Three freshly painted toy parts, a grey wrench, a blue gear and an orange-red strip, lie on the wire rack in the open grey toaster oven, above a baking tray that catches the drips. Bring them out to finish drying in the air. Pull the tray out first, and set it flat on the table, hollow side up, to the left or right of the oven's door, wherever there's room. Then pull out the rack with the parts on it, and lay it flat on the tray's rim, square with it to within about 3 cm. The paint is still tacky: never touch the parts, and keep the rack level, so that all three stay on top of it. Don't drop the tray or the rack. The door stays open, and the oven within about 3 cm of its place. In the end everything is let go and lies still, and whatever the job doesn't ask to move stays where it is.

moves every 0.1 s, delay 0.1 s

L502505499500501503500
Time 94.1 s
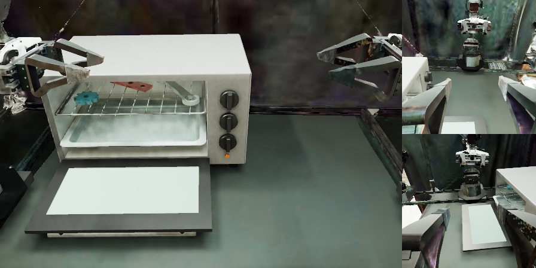C533 R540547365400497506506505600060 L461551372600495497497493400061

L505509498501501506500
L510519496503502512500
L514525494503502516500
L516529492503503519500
L516530491504503520500
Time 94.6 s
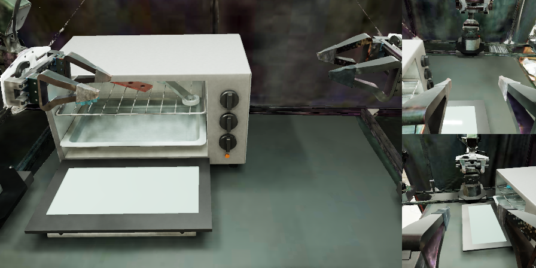C533 R540547365400497506506505600060 L465564371598519496497494400061

L514530492505503520494
L512530494505502520494
L509529497505501520495
L507529498506501519500
L506527501507500519500
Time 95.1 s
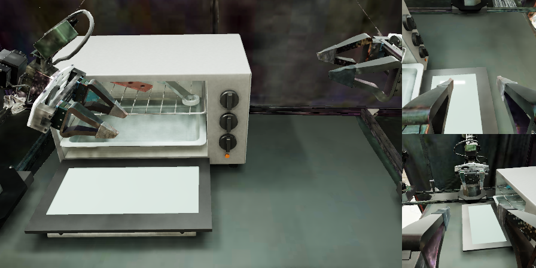C533 R540547365400497506506505600060 L467581370586551498497501400055

L504527502508500519500
L503524505508499518495
L502523506508498518495
L501520508509498517495
L500520509509498517500
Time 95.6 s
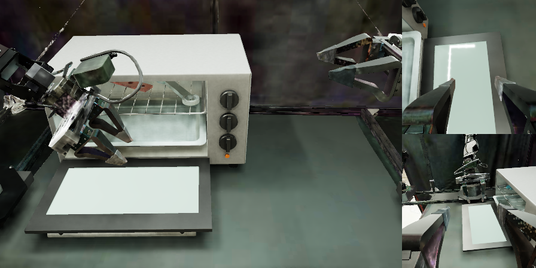C533 R540547365400497506506505600060 L466595374566575509499513401049

L499518511510497516500
L499516513510496515500
L499513514511496515500
L498511515512495514500
L498508516513495514494
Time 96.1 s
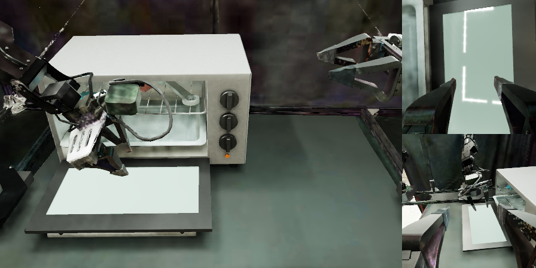C533 R540547365400497506506505600060 L463604381545586525501528404049

L498506517514495513494
L499504518515495513494
L499502519516494513500
L500499519516494512500
L500497519517494511500
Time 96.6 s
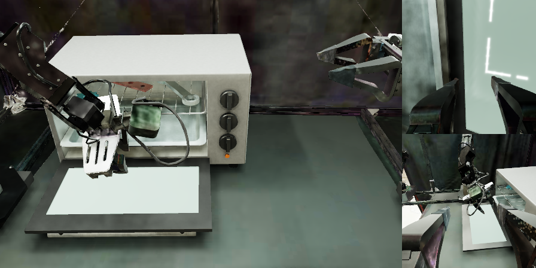C533 R540547365400497506506505600060 L459608391521585549501549413041

L503495512512497505500
L503493511512497504500
L504491510512497504500
L504491510512497504500
L505491508510498503494
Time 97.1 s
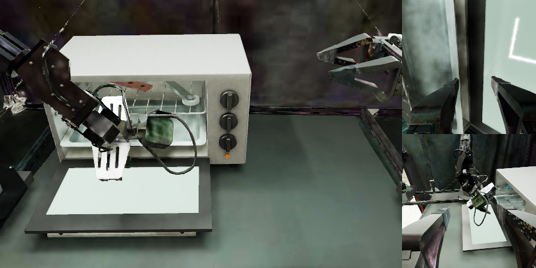C533 R540547365400497506506505600060 L458608397508576565500565424041

L505490507510498502494
L505490506510497502500
L505490505509498501500
L506490504508499500500
L506490504508499500500
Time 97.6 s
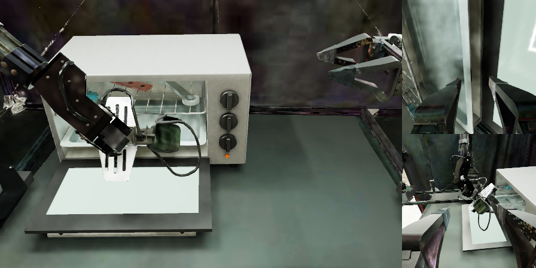C533 R540547365400497506506505600060 L458607401501566575499575434036

L506491501505500499500
L505491499503500498500
L505492498501500497500
L505493498
L506493498
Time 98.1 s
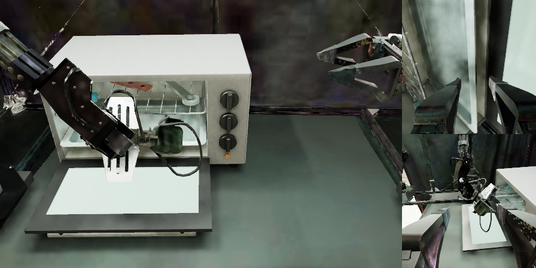C533 R540547365400497506506505600060 L459606402499564577498577436036

L506493498501501497500
L504494498
L502495498
L502496499
L501497500
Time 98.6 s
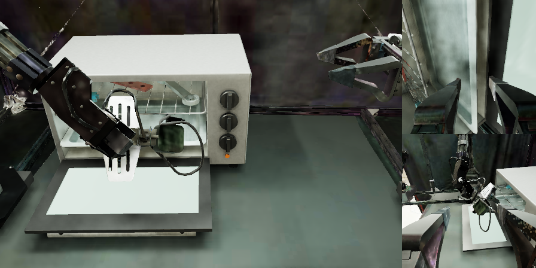C533 R540547365400497506506505600060 L460605401501563578499578437036

hold
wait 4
L500503503
L500506507
L499510513
L497513516
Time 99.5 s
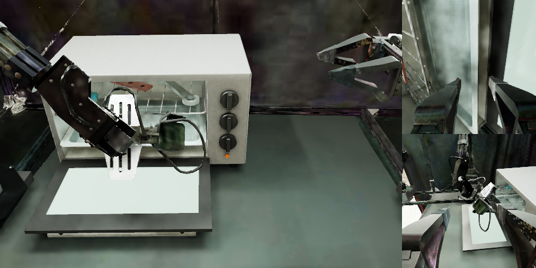C533 R540547365400497506506505600060 L461606403504563577501577437036

L495514517500498503500
L494512513500498503500
L494511511501499503500
L494511510501499503500
L494512510500499503500
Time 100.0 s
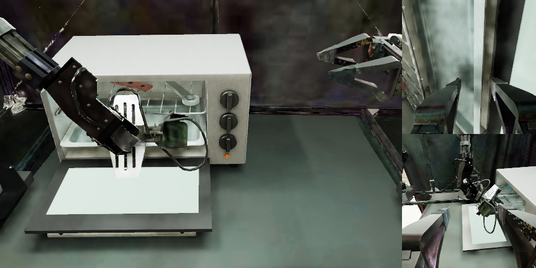C533 R540547365400497506506505600060 L462608406503563578501578437036

L493511511
L493510509
L493510508
L493510508
L493509507501499503494
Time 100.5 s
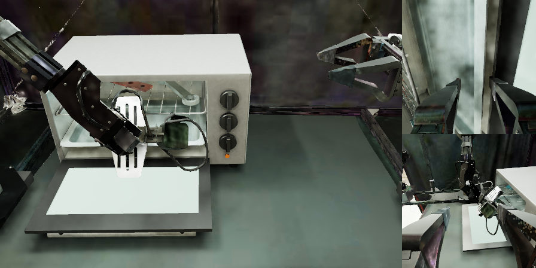C533 R540547365400497506506505600060 L462610408503563577501577437036

L492508506501499503494
L493507504
L492506504500499503500
L493506504
L493506504
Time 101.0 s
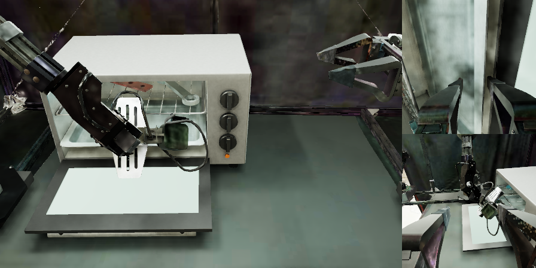C533 R540547365400497506506505600060 L461611409502563578500578437031

L495504503500499502494
L496503501500499501494
L498502501
hold
hold
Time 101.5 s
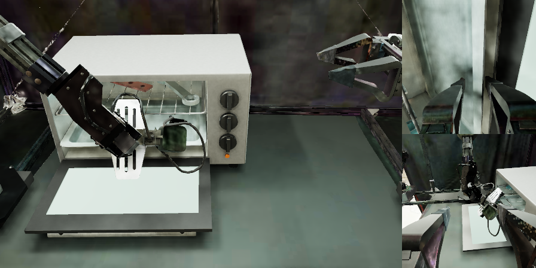C533 R540547365400497506506505600060 L460612410501563578500578437025

hold
L499500500500500500475
L500500500500500500475
L500500500500500500489
L501499500500500500494
L501499500500500500494
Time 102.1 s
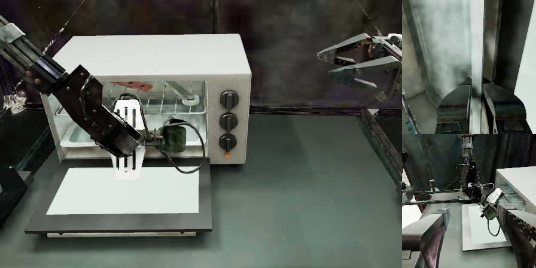C533 R540547365400497506506505600060 L460612410501563577500577437007

L501499500500500500494
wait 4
L501497499
L501495499
L501495496
L501494494
L502493481
L503492468
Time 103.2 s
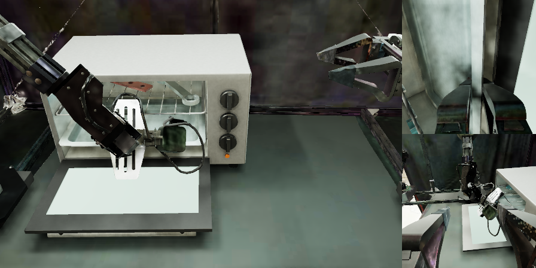C533 R540547365400497506506505600060 L460611408499563578499578437007

L503493459
L504494455
L504496455
L503498470
L503499470
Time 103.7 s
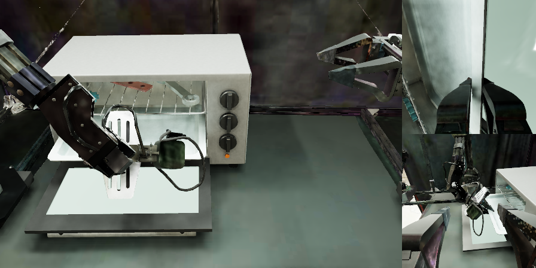C533 R540547365400497506506505600060 L460610392500563578499578437007

L503499465
L503499456
L503499465
L503499466
L503499463
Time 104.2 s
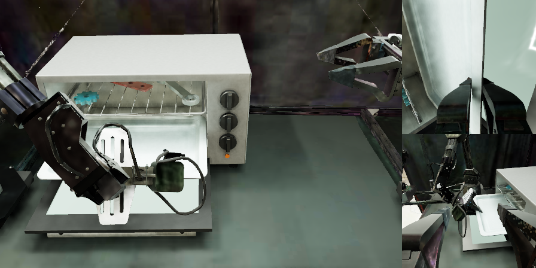C533 R540547365400497506506505600060 L460609378499563578500578437007

L503499456
L503499465
L505499466500503499494
L507499463500503499494
L508499458500504499494
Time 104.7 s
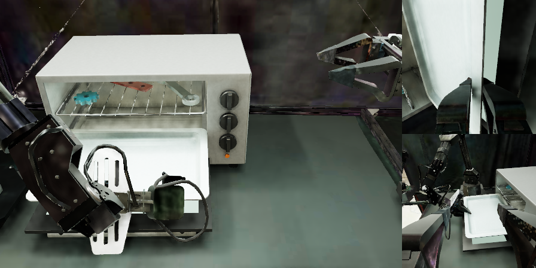C533 R540547365400497506506505600060 L461610362499563578499578437007

L515499457500509499494
L522499458500514498494
L522499466500513498494
L525500470500514499494
L531500472500517499494
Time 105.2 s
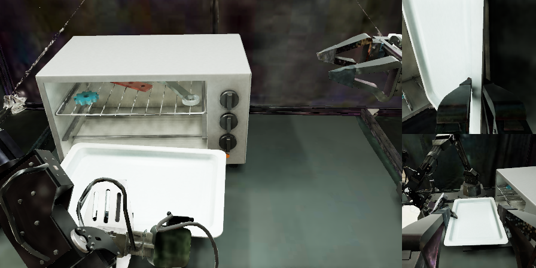C533 R540547365400497506506505600060 L469611348512563577489578438007

L528499475500516498494
L531499476500517498494
L536499476499519498494
L531499480499516498494
L534499486499516497494
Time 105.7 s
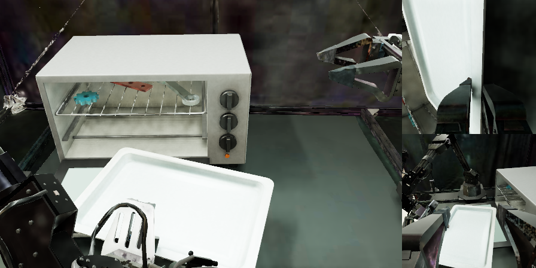C533 R540547365400497506506505600060 L481612341528563572475578442007

L539499491499517498494
L537498494500516498494
L539498500499515498494
L543498503499516497494
L543498504499515497494
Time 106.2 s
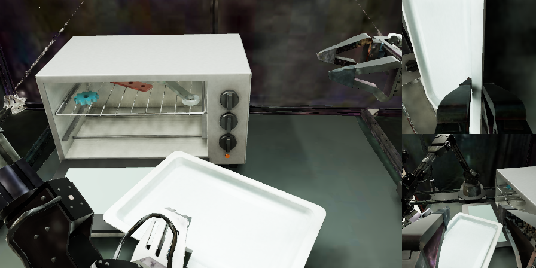C533 R540547365400497506506505600060 L497615339545564562460577450007

L544497505499516497494
L545496504499517497494
L544496503499516497494
L544496503499516498494
L545496503499517498494
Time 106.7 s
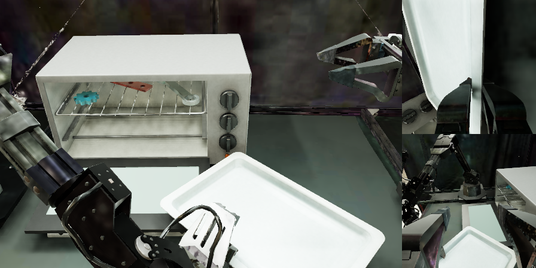C533 R540547365400497506506505600060 L515617342558564550449576461007

L542496502499515497494
L540500502499514497494
L536503500499513497494
L528502499498510497494
L519503498498507498494
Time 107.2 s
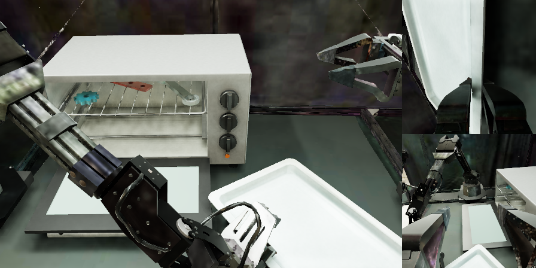C533 R540547365400497506506505600060 L528622343566565539443576469007

L513505496498505498494
L510506495498503498494
L509501495498502498494
L508499496498501498494
L507498497
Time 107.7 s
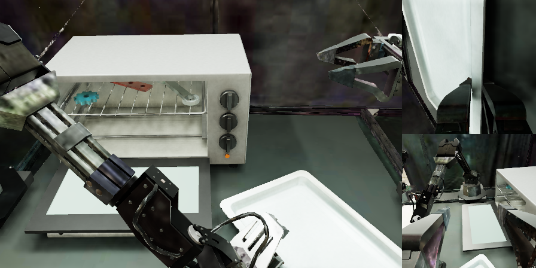C533 R540547365400497506506505600060 L530628343566566536441575471007

L506498497498501498494
L505500497497501499494
L504502497
L503503498
L502505498498500501494
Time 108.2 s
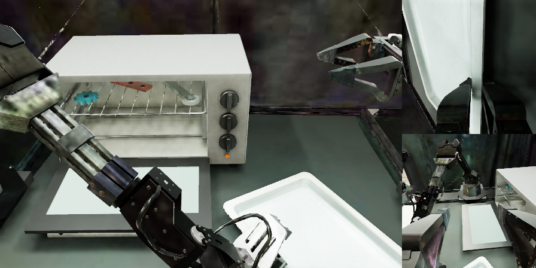C533 R540547365400497506506505600060 L531628343567566535441575471007

L502504497
L501505498
L500505498
L499505498
L499505499
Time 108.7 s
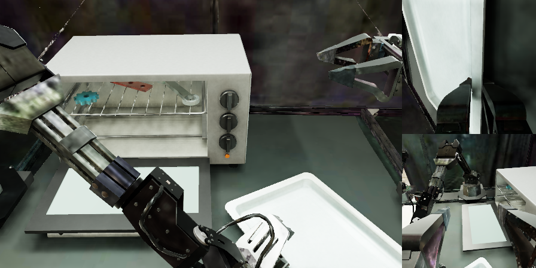C533 R540547365400497506506505600060 L532628343567566535441575471007

L499505498
L499505498
L499505498
L499505498
L499505498
L499505498
L500504498
L499505498
L499505499
L499505498498500501514
L500504499498500501509
L500502499498500501512
L499502498498500501507
L496499496498500501505
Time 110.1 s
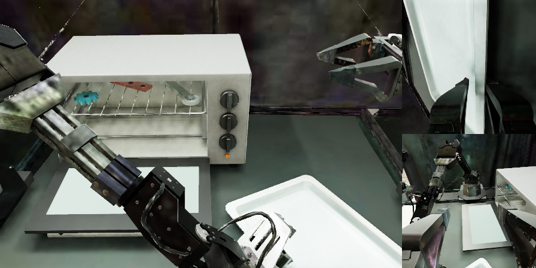C533 R540547365400497506506505600060 L532627343567565535441576471018

L491498494
L486490491497498500500
L482481488496495499500
L484472486494490495507
L489463485492486492506
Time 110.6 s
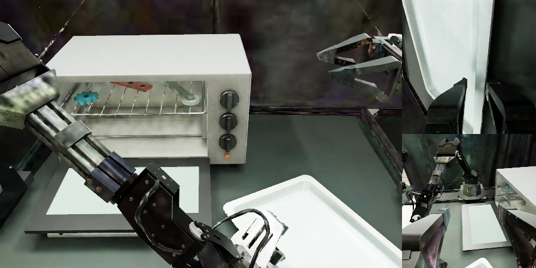C533 R540547365400497506506505600060 L527625343563567540445574462024

L491458488491484490507
L494455489490483489505
L492457495490482487500
L488460500491482486500
L483465508491482487500
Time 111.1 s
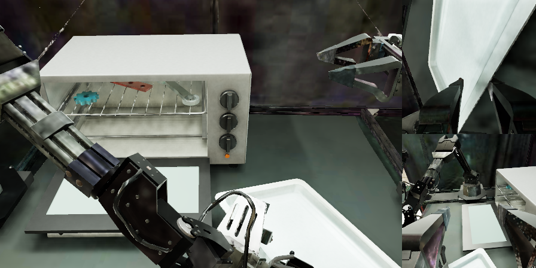C533 R540547365400497506506505600060 L522616344559564550467575442029

L478469512492482488500
L477472516492482488500
L476473517492482488500
L476474518492482488500
L476475519493481488500
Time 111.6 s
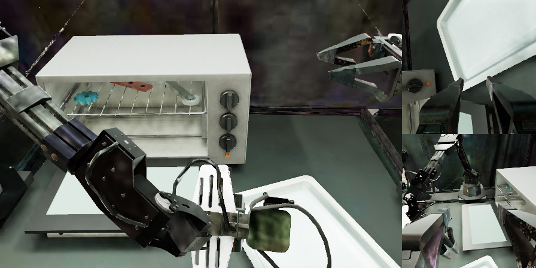C533 R540547365400497506506505600060 L511607353551561560502569428030

L475477519493481489500
L475479521492481489500
L475479523492481489500
L475479523492481489500
L475480523493481489500
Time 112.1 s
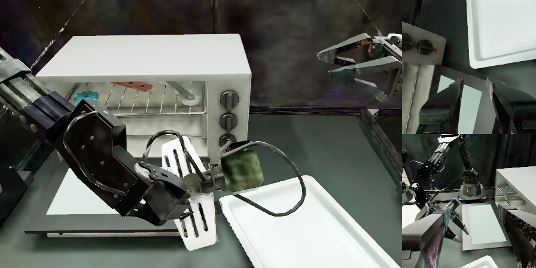C533 R540547365400497506506505600060 L501601361542561567532560426030

L475481523493480488500
L475483524495480488500
L475484525496481488500
L475485526497481488506
L475486527497481487506
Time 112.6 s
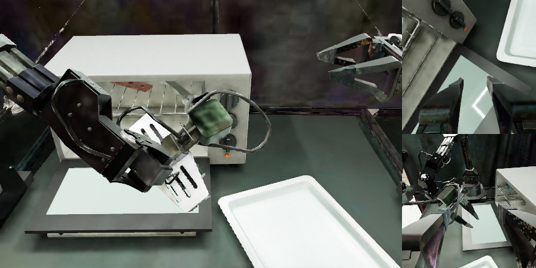C533 R540547365400497506506505600060 L491596372530560574563546437032

L475487526498481487506
L475487526498481487500
L475488526498481488505
L475488526498481488500
L474489526498481488505
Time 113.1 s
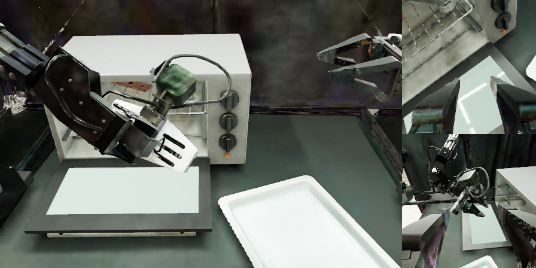C533 R540547365400497506506505600060 L481592383518558579586529459040

L474489526498481488500
L475490526498482488505
L477491523498483489500
L483493517499488492500
L485495514499490494500
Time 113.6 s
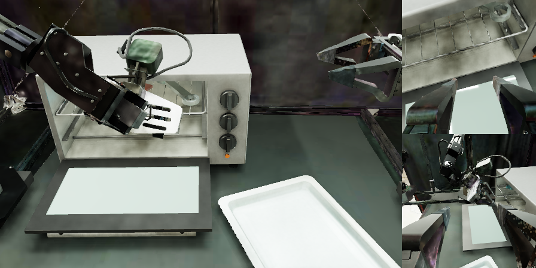C533 R540547365400497506506505600060 L472588394505559581598511485045

L487495511499492495500
L488496511499492496500
L490497509499493496500
L491497508500495497500
L493498506500497498500
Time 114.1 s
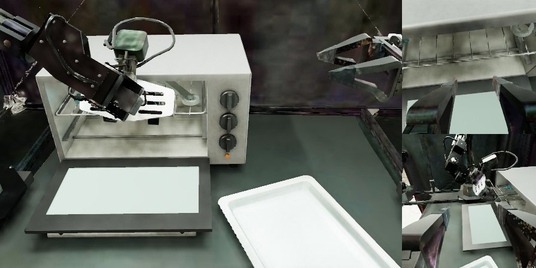C533 R540547365400497506506505600060 L469586398500560580600505495045

L494498505500497498500
L493498506500496497500
L492497507499495497500
L494498505499497498500
L496499503
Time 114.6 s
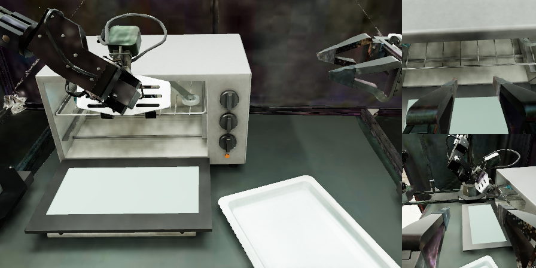C533 R540547365400497506506505600060 L467585400498560580600502501045

L497500501
hold
hold
hold
hold
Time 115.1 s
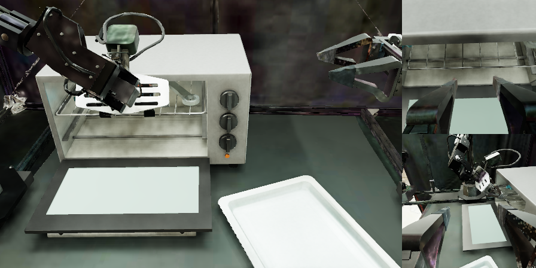C533 R540547365400497506506505600060 L466585401498560580600502501045

hold
hold
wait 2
L500502505498500500500
L499504512496500500500
L498508520492500500500
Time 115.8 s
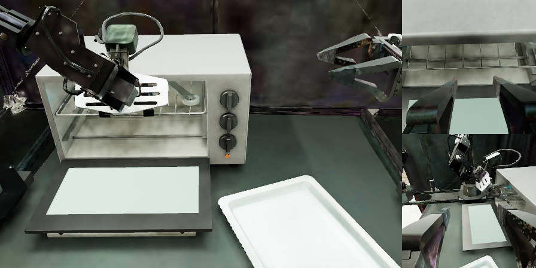C533 R540547365400497506506505600060 L466586403498563578600501501045

L496511525490500500500
L497508518493500500500
L499509514496500500500
L500510512
L499510512
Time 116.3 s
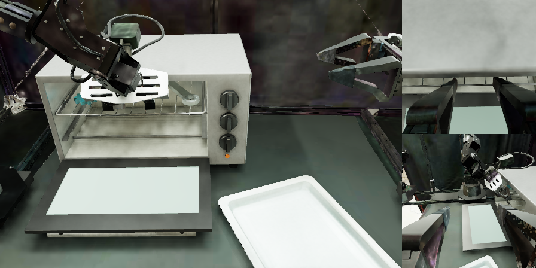C533 R540547365400497506506505600060 L465590410499569572600500502045

L499509512
L500508509
L500508508
L500508508
L500507506
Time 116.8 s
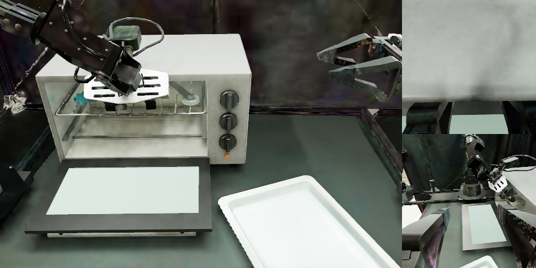C533 R540547365400497506506505600060 L465592414499569572600499502045

L500508506
L500508507
L500507505
L499505503
L499505501
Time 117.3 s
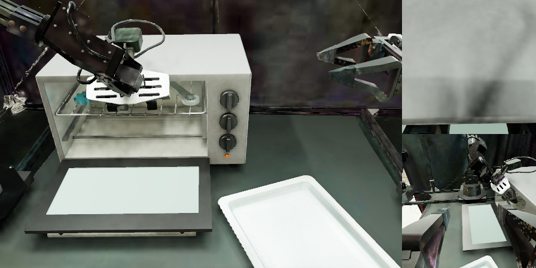C533 R540547365400497506506505600060 L465593416499569572600499502045

L500504501
L500503501
L500503501
L500503501499500501494
L500502501499500501494
L500501500
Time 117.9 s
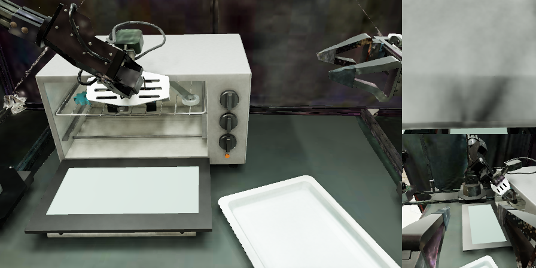C533 R540547365400497506506505600060 L465594416498569572600501501041

hold
hold
hold
L501499500500500500460
L501499500500500500460
L501499500500500500469
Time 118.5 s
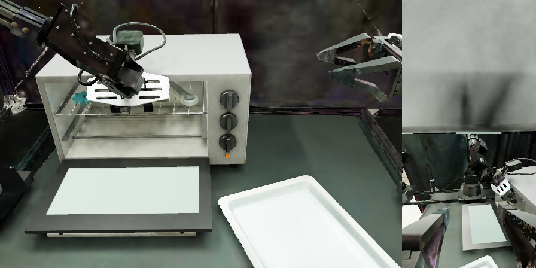C533 R540547365400497506506505600060 L465594416498570572600502502033

L501499500500500500469
L501499500500500500469
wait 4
L501497500
L501495499
L500496498
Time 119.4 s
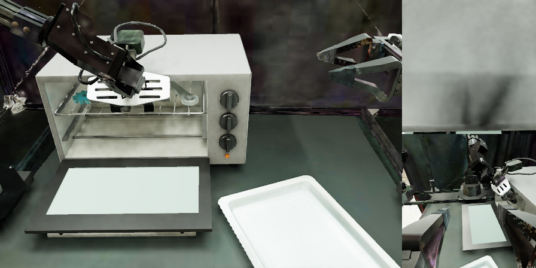C533 R540547365400497506506505600060 L465594416497570571600503502033

L501496497
L502496492
L502496486
L502496475
L503496467
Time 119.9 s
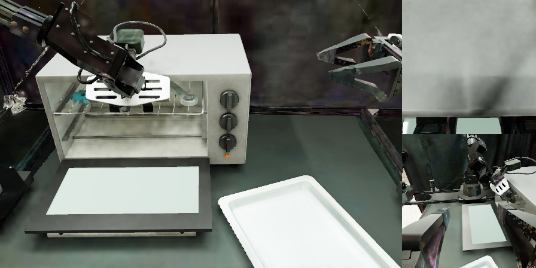C533 R540547365400497506506505600060 L465593413496570572600504502033

L504496460
L503497457
L502498463
L502499462
L502499460
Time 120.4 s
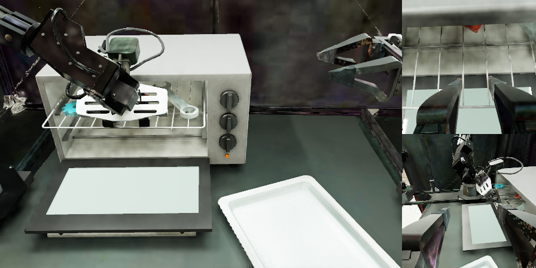C533 R540547365400497506506505600060 L465592395497570572600503502033

L503500460501500499490
L502500459
L502499458
L501499459
L502500459
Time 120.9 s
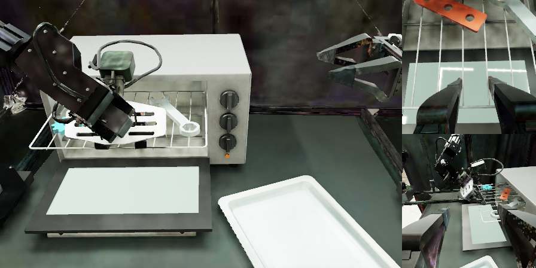C533 R540547365400497506506505600060 L466592378497569572600502502033

L502500458500501499490
L502500460
L505502460500503499490
L508503459501505499490
L508503464501506499490
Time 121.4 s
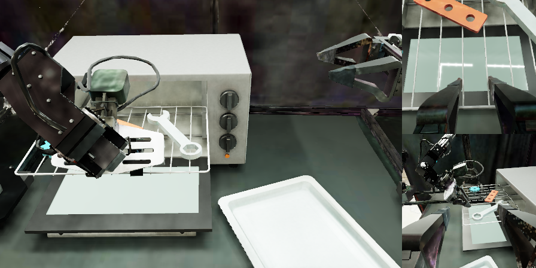C533 R540547365400497506506505600060 L467594362498568573600502501033

L513505463500510499490
L518507462499513499490
L514506471500511499490
L518508474500513499490
L523510473500516499490
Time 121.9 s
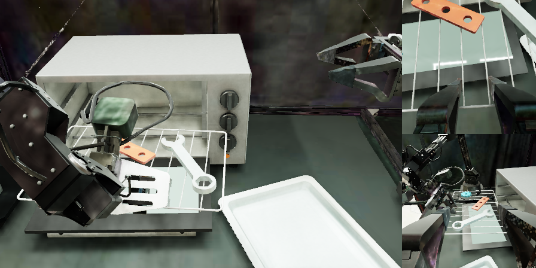C533 R540547365400497506506505600060 L474598349511568572599502483033

L520508477500514499490
L523509478500515499490
L528511478499518499490
L523508482499514498490
L526507484499515498490
